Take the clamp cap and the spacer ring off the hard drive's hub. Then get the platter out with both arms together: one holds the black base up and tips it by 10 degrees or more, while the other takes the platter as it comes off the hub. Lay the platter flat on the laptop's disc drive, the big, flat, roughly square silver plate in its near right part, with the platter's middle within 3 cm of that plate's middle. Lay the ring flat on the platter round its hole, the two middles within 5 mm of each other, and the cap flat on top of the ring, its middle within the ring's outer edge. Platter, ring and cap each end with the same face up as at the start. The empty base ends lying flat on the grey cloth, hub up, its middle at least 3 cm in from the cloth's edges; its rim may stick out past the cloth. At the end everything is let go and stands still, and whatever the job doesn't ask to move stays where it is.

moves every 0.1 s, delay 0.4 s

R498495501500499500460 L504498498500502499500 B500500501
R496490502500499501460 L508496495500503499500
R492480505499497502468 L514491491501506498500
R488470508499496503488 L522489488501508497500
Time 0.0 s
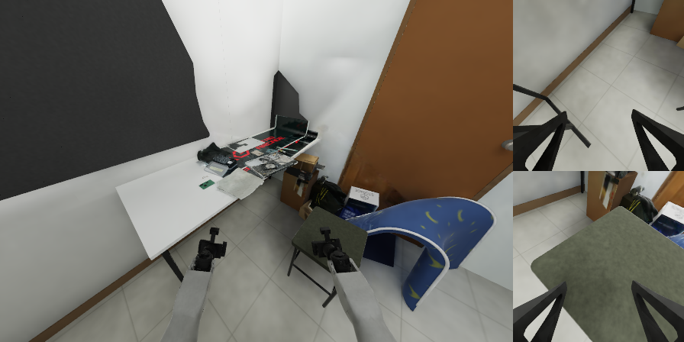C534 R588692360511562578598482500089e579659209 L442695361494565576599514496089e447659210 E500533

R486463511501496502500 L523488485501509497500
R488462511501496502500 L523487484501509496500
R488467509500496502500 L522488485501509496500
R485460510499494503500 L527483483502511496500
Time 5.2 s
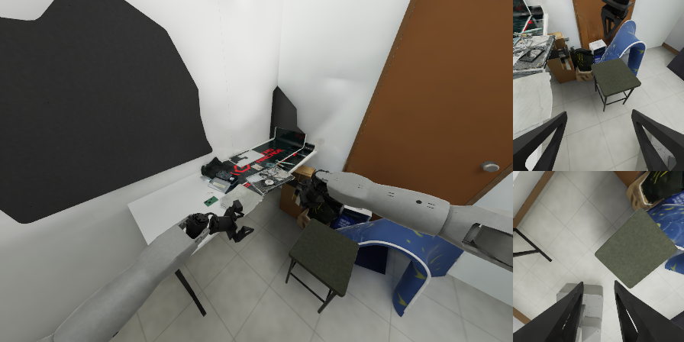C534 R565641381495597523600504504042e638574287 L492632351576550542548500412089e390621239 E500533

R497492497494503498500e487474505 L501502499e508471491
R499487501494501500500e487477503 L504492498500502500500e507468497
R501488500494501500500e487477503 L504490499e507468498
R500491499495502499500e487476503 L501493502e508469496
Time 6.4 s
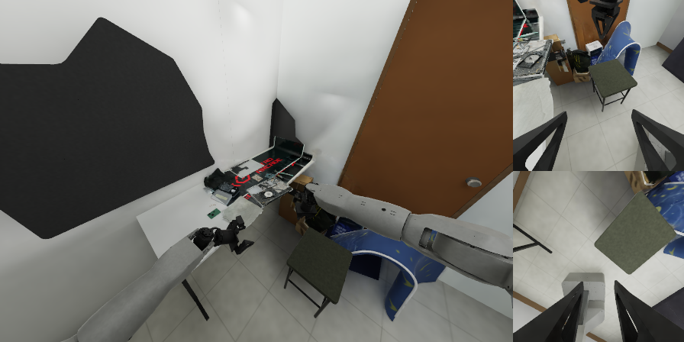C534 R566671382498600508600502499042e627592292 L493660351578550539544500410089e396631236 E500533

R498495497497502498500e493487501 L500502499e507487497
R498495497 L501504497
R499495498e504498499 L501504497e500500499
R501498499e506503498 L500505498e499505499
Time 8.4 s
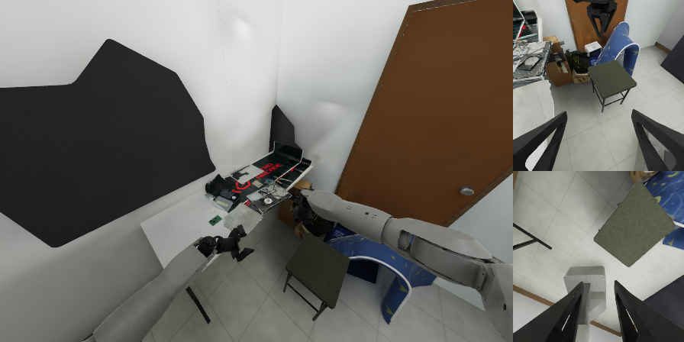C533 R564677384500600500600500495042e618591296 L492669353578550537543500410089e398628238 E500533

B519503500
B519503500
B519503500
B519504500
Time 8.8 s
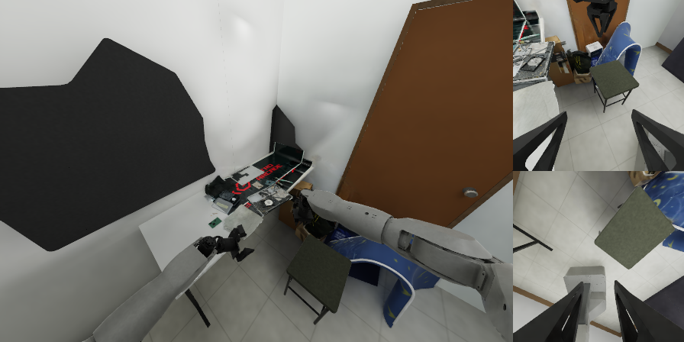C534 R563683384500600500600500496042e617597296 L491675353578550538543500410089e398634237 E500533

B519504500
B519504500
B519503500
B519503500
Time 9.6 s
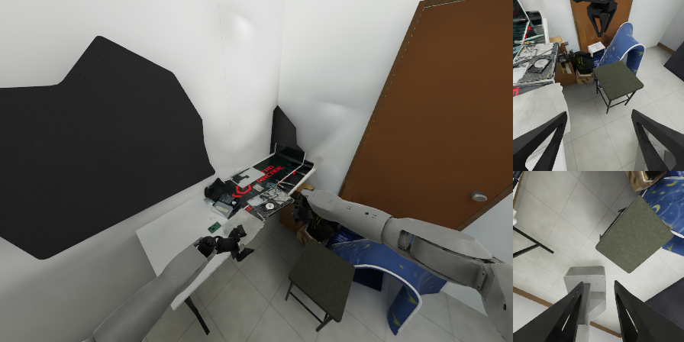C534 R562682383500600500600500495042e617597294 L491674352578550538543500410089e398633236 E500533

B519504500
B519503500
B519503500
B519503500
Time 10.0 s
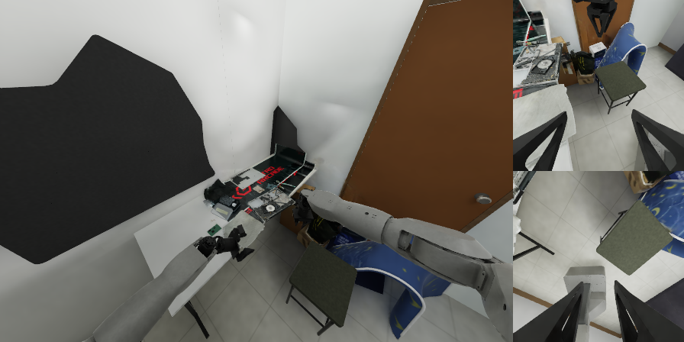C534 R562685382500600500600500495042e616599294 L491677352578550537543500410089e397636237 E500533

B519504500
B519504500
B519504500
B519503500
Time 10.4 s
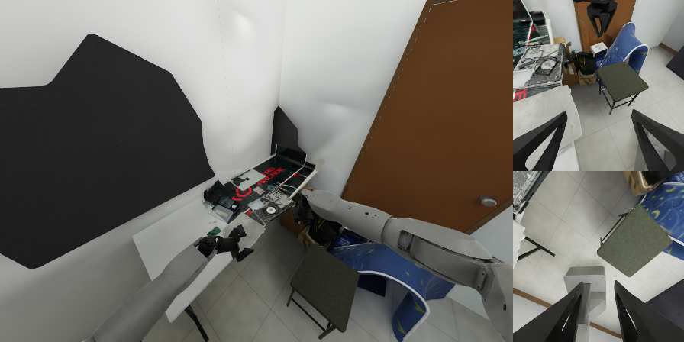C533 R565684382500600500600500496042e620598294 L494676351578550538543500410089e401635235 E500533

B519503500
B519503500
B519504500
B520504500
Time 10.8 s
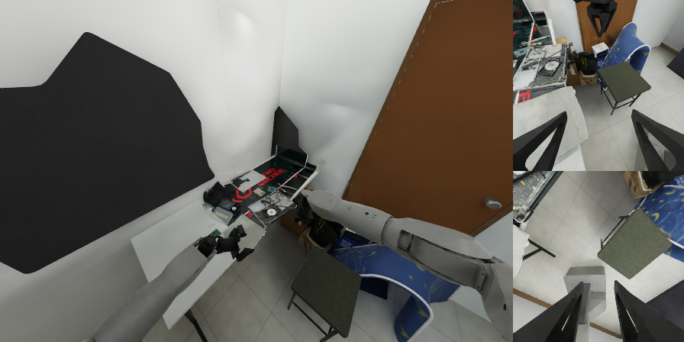C533 R564685381500600500600500496042e619599293 L493677349578550538544500410089e400636233 E500533

B520504500
B520504500
B519503500
B519503500
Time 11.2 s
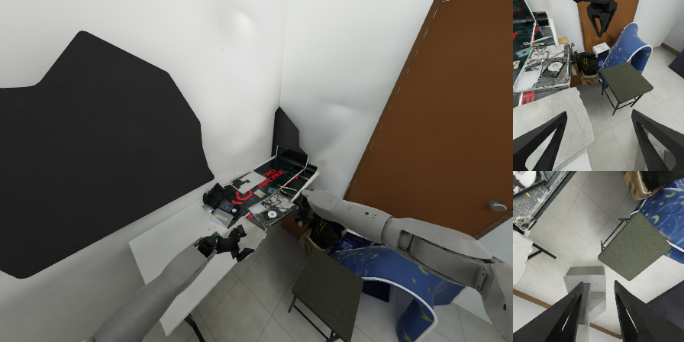C533 R561684384500600500600500497042e617598297 L490676352578550539545500411089e398635235 E500533

B519503500
B519504500
B519504500
B519504500
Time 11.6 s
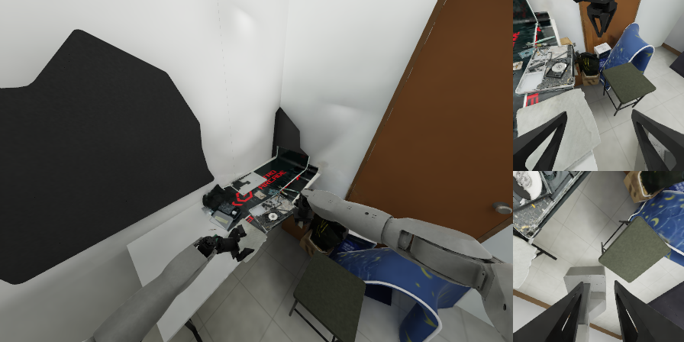C533 R560682384500600500600500495042e614597295 L489674353578550537543500410089e395633238 E500533

B519504500
B519503500
B519503500
B519503500
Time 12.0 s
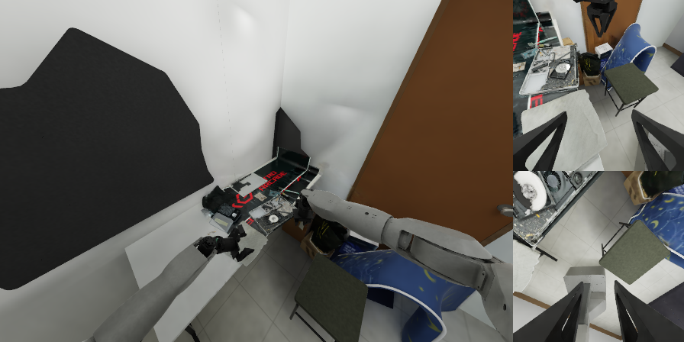C534 R566683377500600500600500495042e621598289 L495675346578550537543500410089e401634231 E500533

B520504500
B520504500
B520504500
B519504500
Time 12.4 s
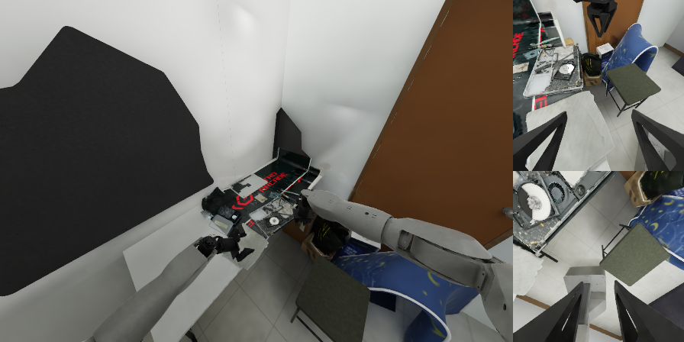C534 R564682383500600500600500495042e618596294 L492674352578550537543500410089e399633237 E500533

B519503500
B519503500
B519503500
B519503500
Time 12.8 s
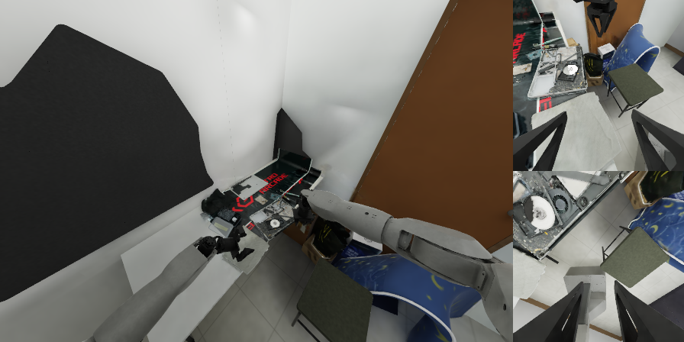C534 R563681382500600500600500494042e617596293 L492673352579550537542500409089e397632237 E500533

B519504500
B519504500
B519504500
B519504500
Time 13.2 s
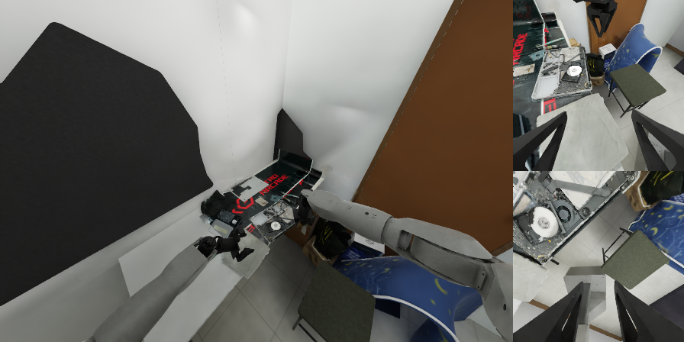C534 R566684382500600500600500496042e620599294 L494676351578550538543500410089e401636235 E500533

B519503500
B520503500
B520503500
B520504500
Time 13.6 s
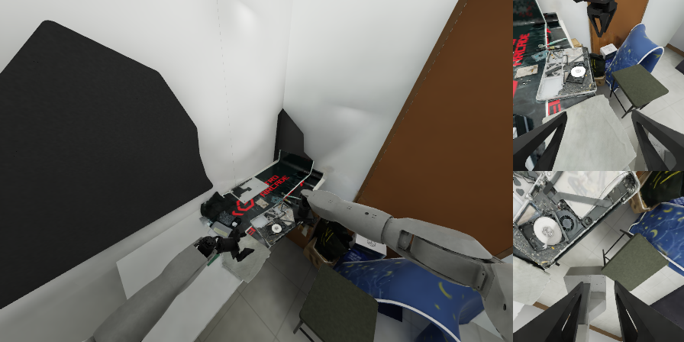C534 R561683382500600500600500493042e614598293 L489675353579550536541500409089e393635240 E500533

B519504500
B519504500
B519504500
B519503500
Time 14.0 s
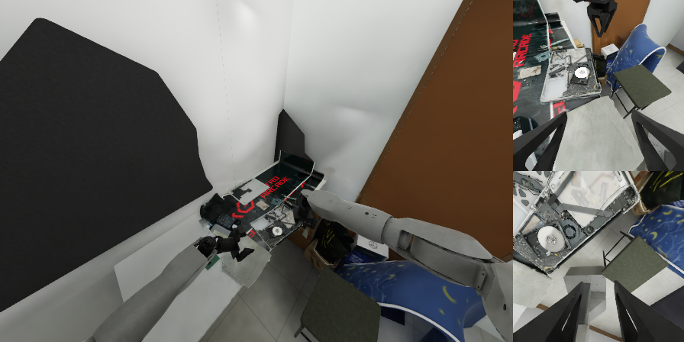C533 R560680382500600500600500495042e614594293 L489672351578550537543500410089e395631236 E500533

B519503500
B519503500
B519504500
B519504500
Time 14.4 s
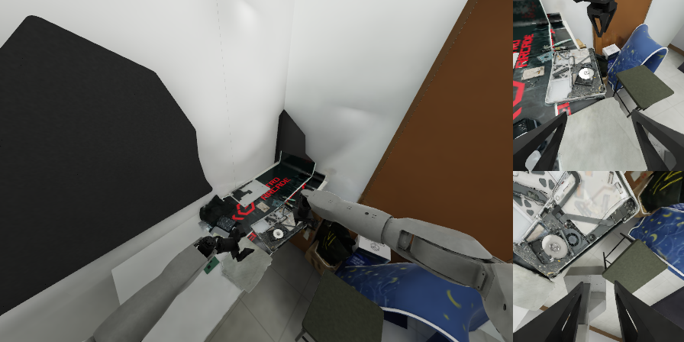C533 R562680383500600500600500494042e616595294 L491672353579550537542500409089e396631238 E500533

B519504500
B519504500
B520503500
B520503500
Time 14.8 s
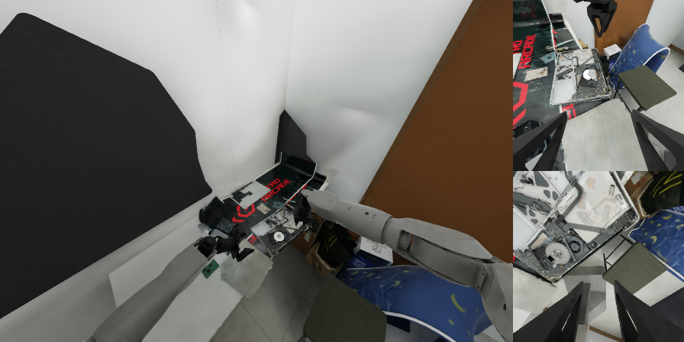C534 R564683384500600500600500495042e618598296 L492675353578550538543500410089e399634237 E500533

B520503500
B519504500
B519504500
B519504500
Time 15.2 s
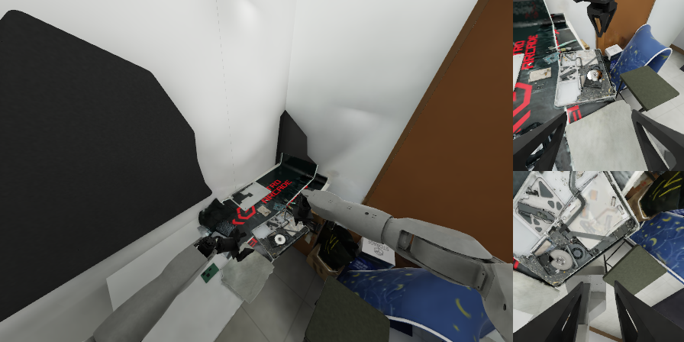C534 R565680378500600500600500495042e619595289 L494672347578550537543500410089e400631232 E500533

B519503500
B519503500
B519503500
B519504500
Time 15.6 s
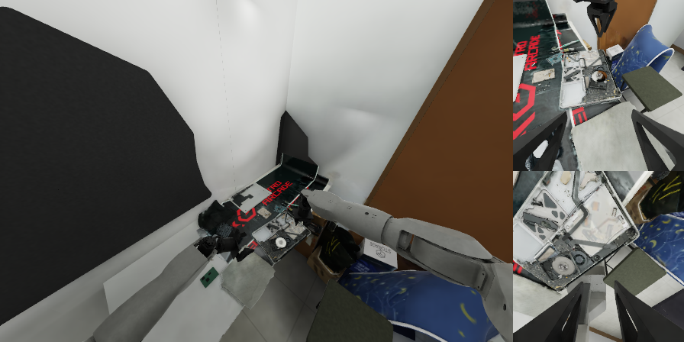C533 R563683387500600500600500495042e618598298 L492675356578550537543500410089e399634240 E500533

B519504500
B519504500
B519504500
B519503500
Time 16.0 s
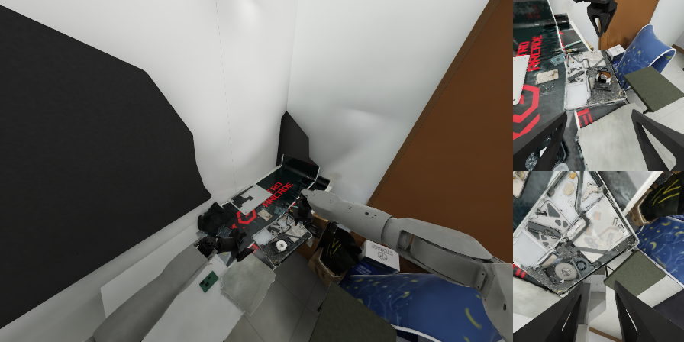C532 R563680383500600500600500494042e617595294 L491672353579550537542500409089e397631238 E500533

B515503500
B510502500
B505501500
hold
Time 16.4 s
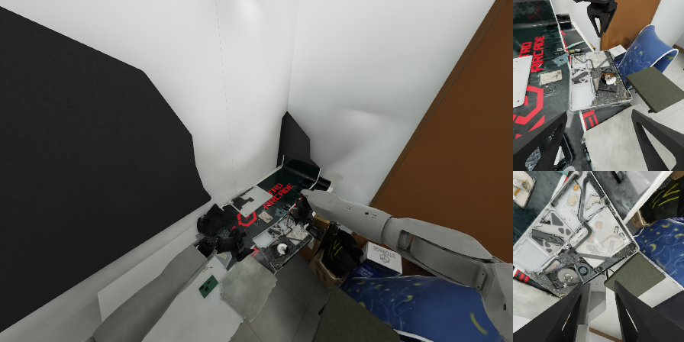C534 R564681383500600500600500494042e617596294 L492673353579550537542500409089e397633238 E500533

hold
hold
R496501497500499501500 L505503501
R494504494 L509506501500501500500
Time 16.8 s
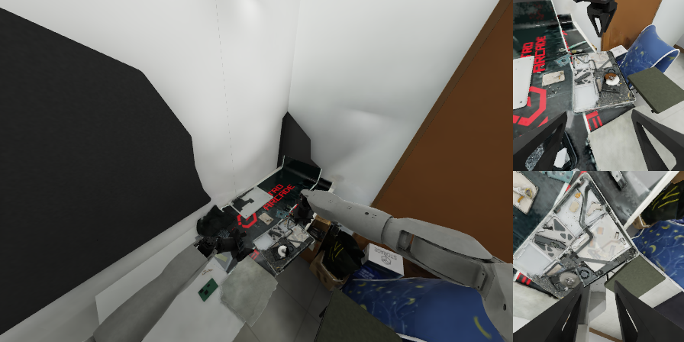C533 R561679384500600500600500495042e616594296 L490672353578550538543500410089e397631237 E500533

R489509489500498500500 L518511501500503499500
R483512485500497500500e499496502 L524513502501504499500
R480516481500496500500e498496503 L530515503501505499500
R479513482500496500500 L532517503501505498500
R481504491 L526512503501504498500
R480508488500497501500 L525513503500504499500
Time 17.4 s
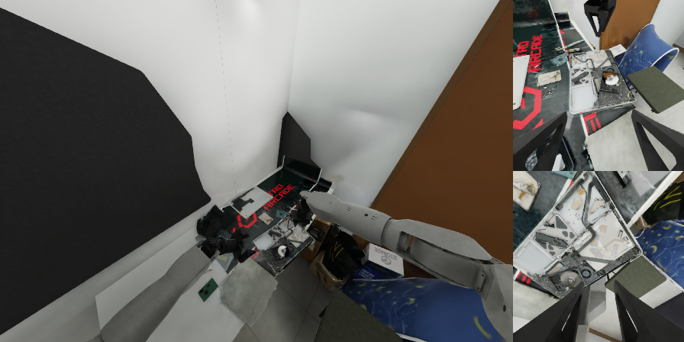C533 R559682382500600500600500497042e616595296 L493676353579550536542500409089e399632239 E500533

R479513484500497500500 L528516504501505499500
R480514483500497500500 L526516506501505499500
R478515480499496500500 L529515505500503499500
R479514482500497500500 L527515505
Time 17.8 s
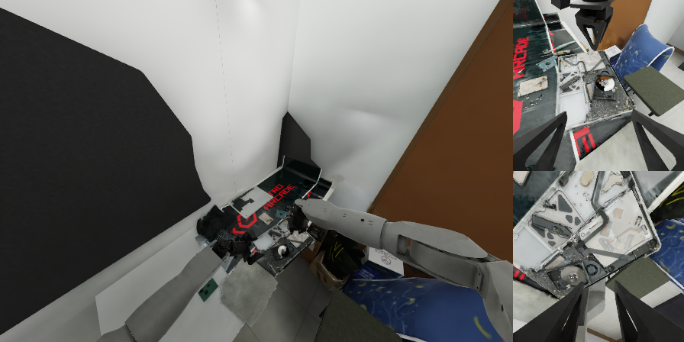C533 R553687375500600500600500501042e615595296 L504682353582548531536500407089e408636243 E500533

R481512485500497500500 L523513505
R488507490 L513507503
R491505493 L510505504
R491505494500499501500 L510506505
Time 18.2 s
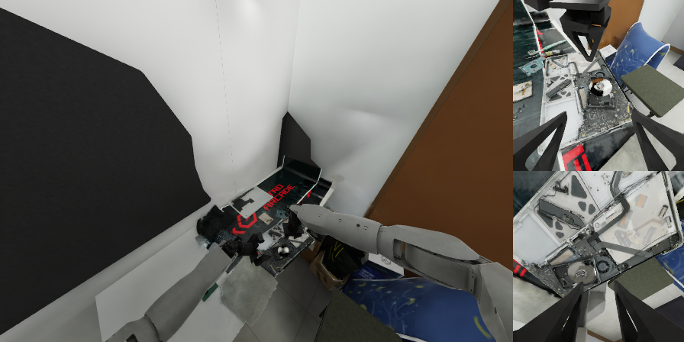C533 R545692370500600500600500504042e613598295 L514690355584547527531500405089e415639248 E500533

R492505493 L510508505
R491505492500498500500 L509506503
R492504493 L510503502
R494502496 L506501502
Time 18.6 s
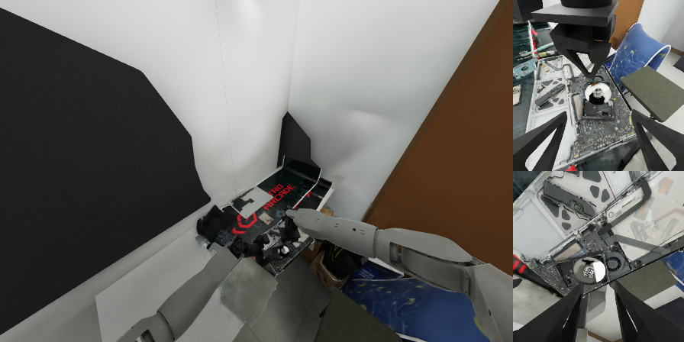C533 R541695366500600500600500507042e612600295 L520694356584547527531499405089e421640250 E500533

R494502497 L504502503
R495503496 L505503503
R494504494500499500500 L507504503
R495503495 L508503502
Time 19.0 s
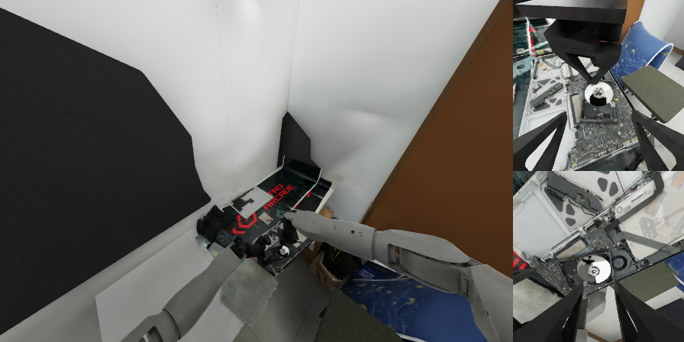C533 R539697364500600500600500508042e611601294 L522697357584547527531499405089e424641251 E500533

R496502497 L506501501
R497501498 L502499501
R498500499
R498500499
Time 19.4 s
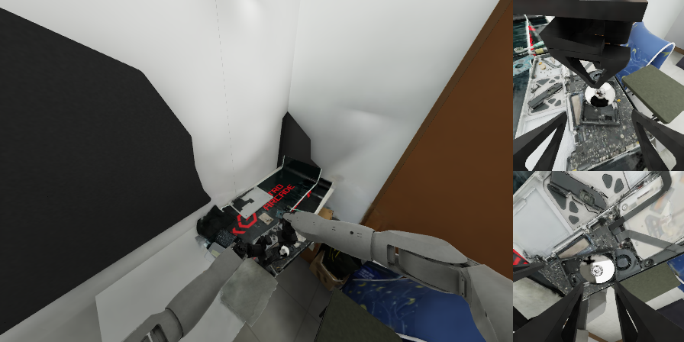C533 R538698363500600500600500508042e610602294 L523698357584547527531499405089e426641252 E500533

R498500499
R498500499 L501499501
hold
hold
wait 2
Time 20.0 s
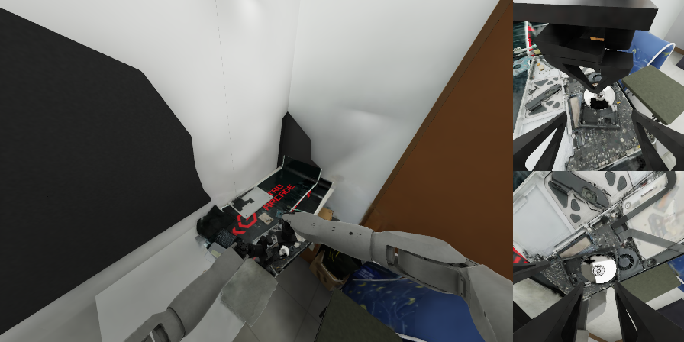C533 R537698362500600500600500509042e610602294 L524699358584547527531500405089e427642252 E500533

hold
R500505499 L502503501500501500500
R501511498 L505507502500502500500
R500517496 L508511503500503500500
R502521495 L511513503500503499500
R502518497 L509511503
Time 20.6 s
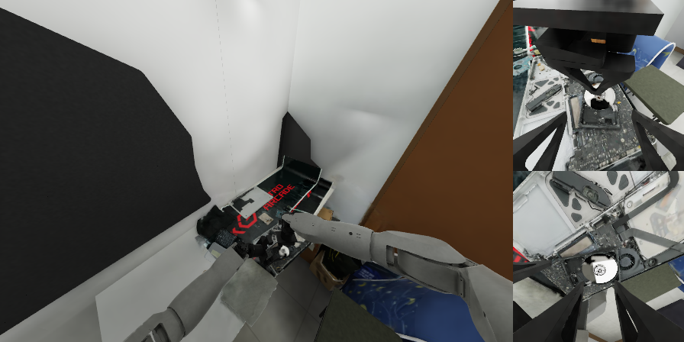C533 R536698362500600500600500509042e610602294 L524699358584547527531500405089e427641253 E500533

R501513499e495511494 L506510501
R501510501e496510495 L503509499
R500511498 L500509499
R501507498 L500505499500501500460
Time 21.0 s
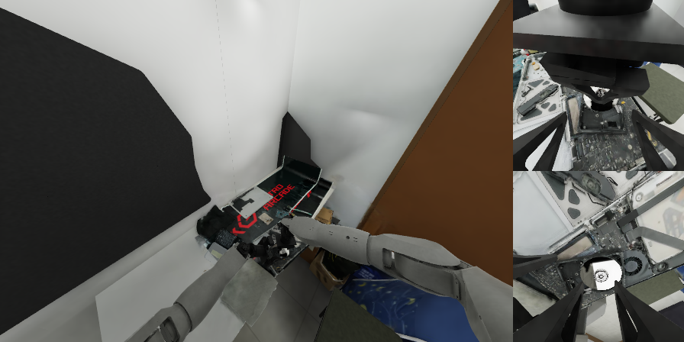C533 R536704361500600500600500510042e608605293 L527704359585547525528501404089e431642256 E500533

L501501499500501500460
L501500499499501500476
R502501499 L501500500499500500480
L501499500500500500480
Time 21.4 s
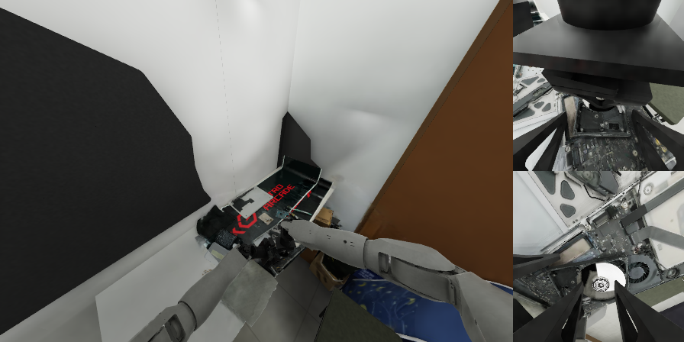C533 R536708361500600500600500509042e606608292 L528707359585546525528501404082e434642256 E500533

L501499500500500500480
R501501500500500500477
R501501500500500500477
R501501499500500500489
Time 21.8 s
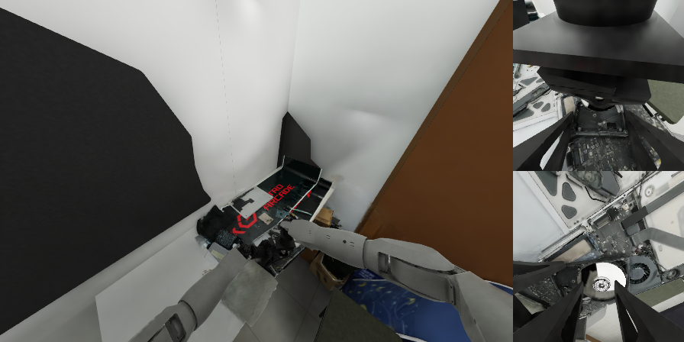C533 R536708361499600500600501509042e606608292 L528707359585546524527501404070e434642257 E500533

R499501498
R499501498
R499501499
R499501499500500500507
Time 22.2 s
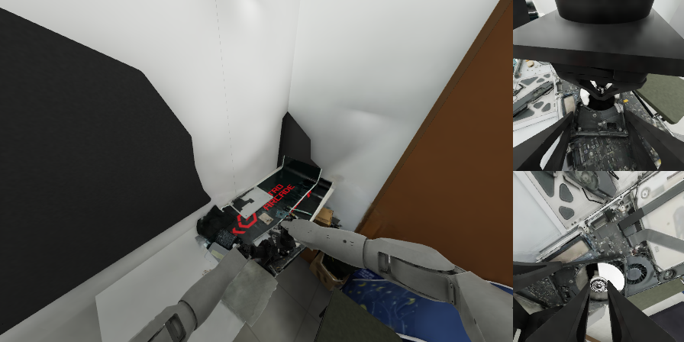C533 R537708361500600500600500510023e606608292 L528707359585546524527501404070e434642257 E500533

R499501498
R499498498
R499495499
R500493500
R499490499
R498490500
R500490502
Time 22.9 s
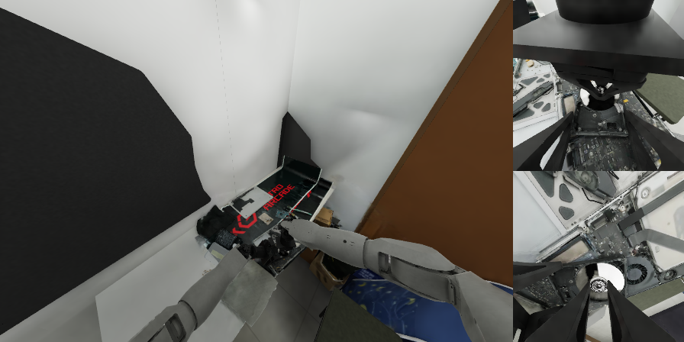C533 R537708361500600500600500509023e606608292 L528707359585546524527501404070e434642257 E500533

R502489504
R502487504
R501489504
R501492504
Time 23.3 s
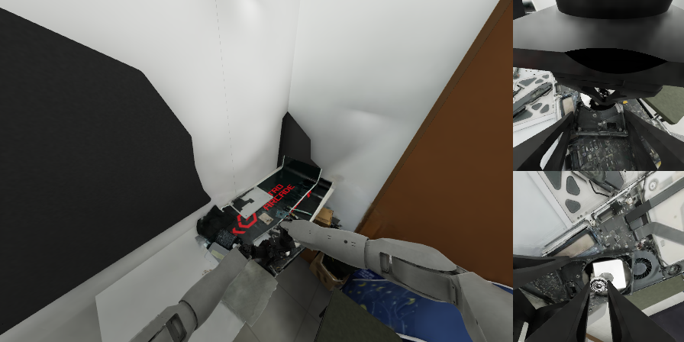C533 R535707359499600500600501510023e607607292 L528707359585546524527500404070e434642257 E500533

R501495504
R501495503
R501495504
R501496503
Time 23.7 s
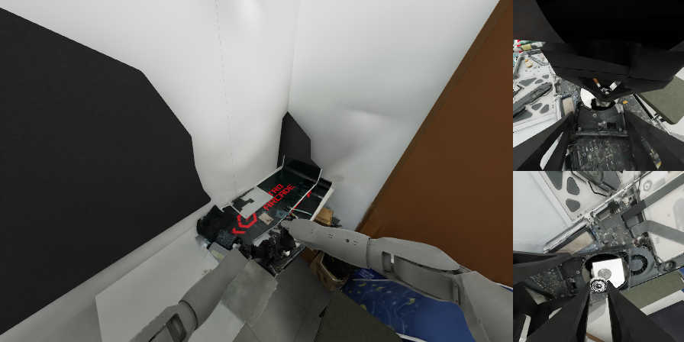C533 R536705359500600499599500510023e608607292 L528707359585546524527500404070e434642257 E500533

R501497502
R501498501
hold
hold
hold
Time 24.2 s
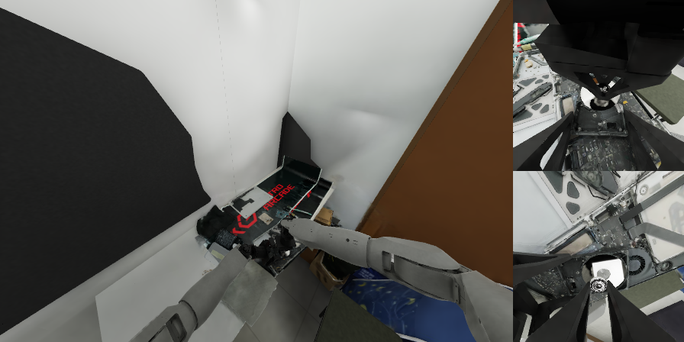C533 R536705360500600500600500510023e608606292 L528707359585546524527500404070e434642257 E500533

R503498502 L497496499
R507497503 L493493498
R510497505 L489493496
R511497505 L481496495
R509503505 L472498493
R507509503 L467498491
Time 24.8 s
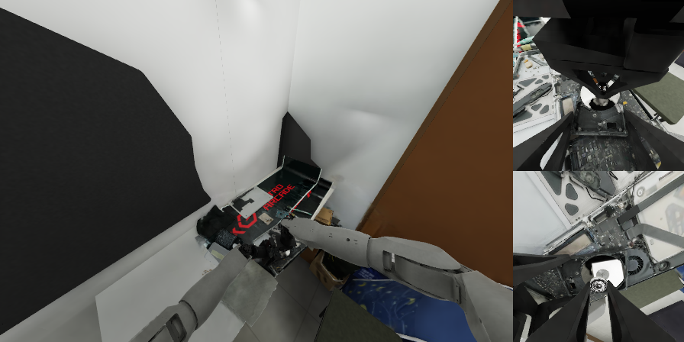C533 R537704360500600500600500510023e608606292 L529706359585547524527500404070e434642257 E500533

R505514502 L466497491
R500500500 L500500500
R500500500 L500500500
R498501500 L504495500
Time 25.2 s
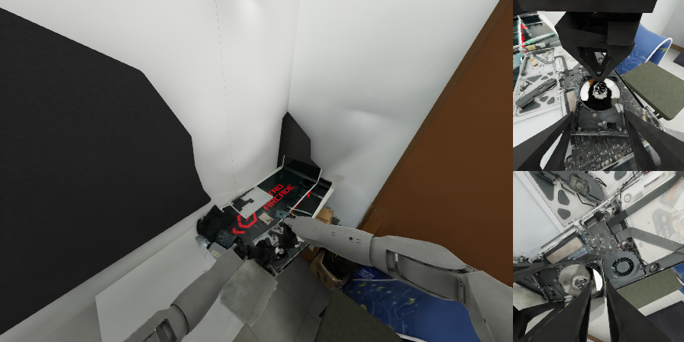C533 R540704362499600500600501510020e610605292 L522705357585547524527501404070e428641254 E500533

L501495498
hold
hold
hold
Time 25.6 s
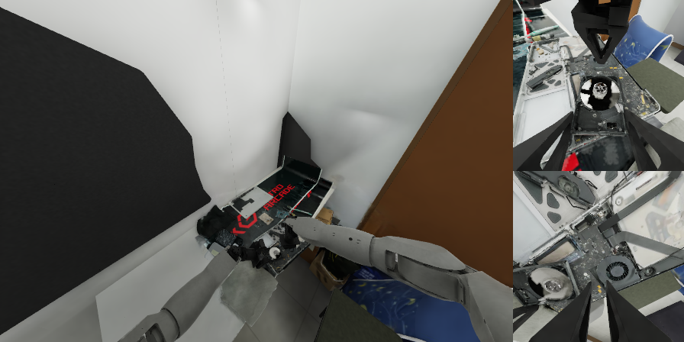C534 R545709361500600500600500508020e612610289 L519710354585547523526500403070e425645251 E500533

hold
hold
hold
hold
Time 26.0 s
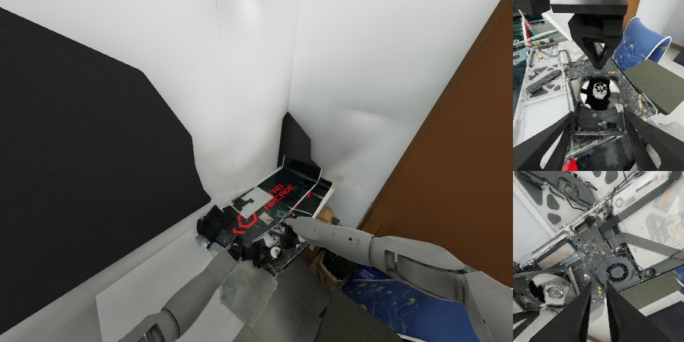C534 R545710361500600500600500508020e612610289 L520709354585547523526501403070e425645251 E500533

R500494500500500500527 L506500502
R500489500500500500527 L511500503
R496488498500502500515 L518500505
R492489497500503501500 L522499506
R495493498 L520497506
R495496497500502500500 L516497506
R495498497500503500500 L511500506
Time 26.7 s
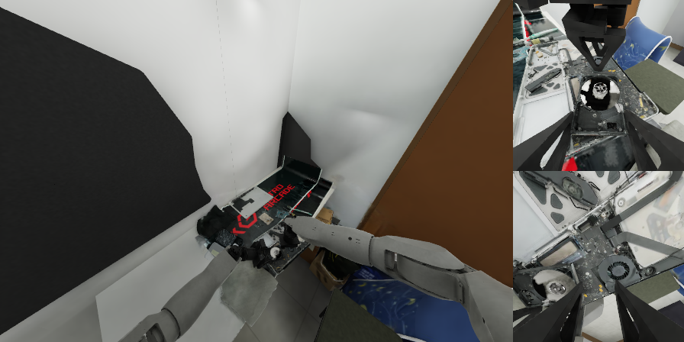C534 R544708360500600500600500508044e612609289 L520710354585547523526500403070e426645252 E500533

R493498497500503500500 L510501506
R495498498 L507500504
R497499498 L508500504
R497500498 L507502504
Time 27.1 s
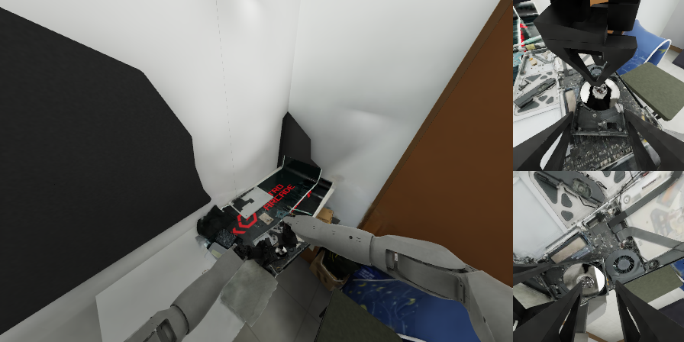C534 R542706360500600500600500505045e612609289 L527709355586546522525500403070e431646254 E500533

R498500498 L506501503
L506501503
L507502503
L505502503
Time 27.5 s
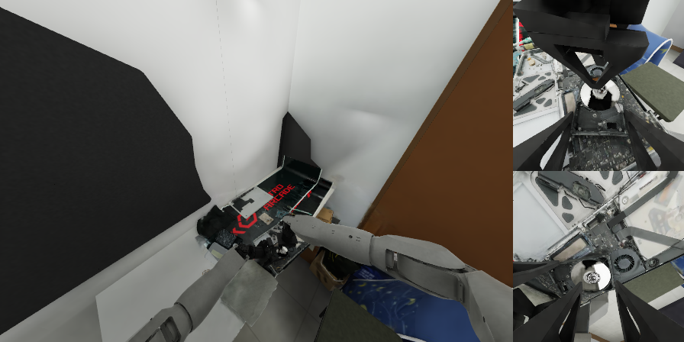C534 R541705360501600500600499503045e612609289 L529710356586547522525500403070e433646255 E500533

L504500502
L502500502
L501500502
L501500501
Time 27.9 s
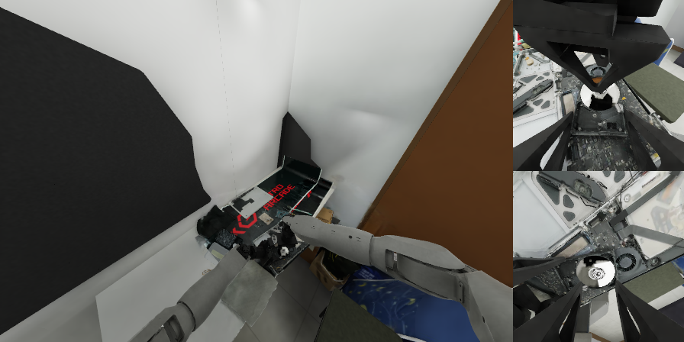C534 R541705359500600500600500503045e611609289 L530711357586547523526500403070e435646256 E500533

L501500501
hold
hold
hold
hold
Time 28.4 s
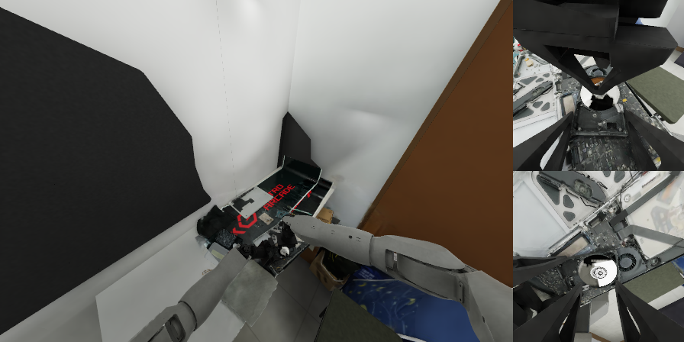C534 R541705359500600500600500503045e611609289 L531711357586547523526500403070e435646256 E500533

R500505499
R499510498
R499514497
R500515497
R501512499
R501510500
R500509500
R500509500
R500506500
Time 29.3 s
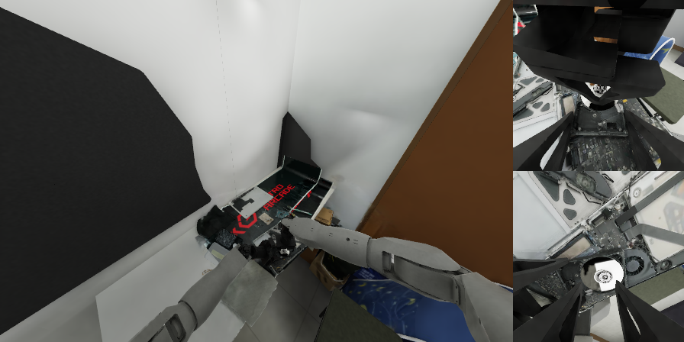C534 R539709359499600500600501503045e610611289 L531711357586547523526500403070e435646256 E500533

R501503500
R501501500500500500474
R502501500500500500474
R502501500500500500486
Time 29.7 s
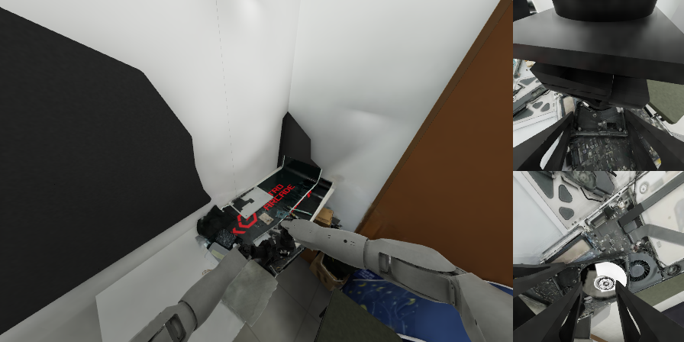C534 R539712359499600500600501503045e608612288 L531711357586547523526500403070e435646256 E500533

R498501498
R498501498
R499501499
R499501499500500500507
